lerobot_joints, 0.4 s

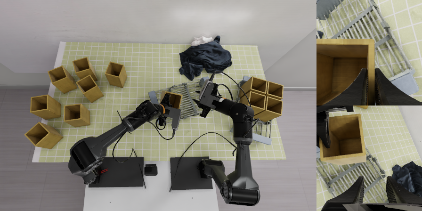R joints -7 66 -69 36 65 -89, 294 -213 294, 57 44 -69, 82 -36 44, 30. L joints -52 102 -93 -5 51 56, 267 -101 201, 30 -46 -84, -87 23 -43, 6. Camera 3 0 982, 35 -5 -94, -4 -100 4
{"right_j1.pos": -6.6, "right_j2.pos": 65.6, "right_j3.pos": -68.7, "right_j4.pos": 36.5, "right_j5.pos": 64.5, "right_j6.pos": -89.1, "right_grip.pos": 30, "left_j1.pos": -52.3, "left_j2.pos": 101.7, "left_j3.pos": -92.7, "left_j4.pos": -5.0, "left_j5.pos": 51.4, "left_j6.pos": 56.2, "left_grip.pos": 6}

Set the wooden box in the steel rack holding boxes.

{"right_j1.pos": -2.5, "right_j2.pos": 64.6, "right_j3.pos": -65.4, "right_j4.pos": 36.6, "right_j5.pos": 59.8, "right_j6.pos": -89.7, "right_grip.pos": 30, "left_j1.pos": -53.3, "left_j2.pos": 103.1, "left_j3.pos": -96.5, "left_j4.pos": -6.9, "left_j5.pos": 51.8, "left_j6.pos": 61.2, "left_grip.pos": 0}
